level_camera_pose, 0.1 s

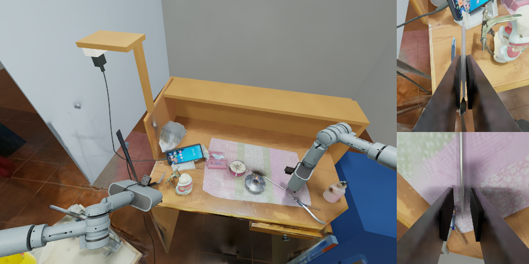R 395 722 409, 0 100 0, 66 0 75, 22. L -173 688 397, 25 74 63, 93 0 -37, 5. Base. Camera 757, 0 69 72, 100 0 0
R599681352500600500566500575022 L457672349525574563593500463005 B500500500

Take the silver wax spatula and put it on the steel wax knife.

R598681352500600500566500575021 L457673350525574563593499463000
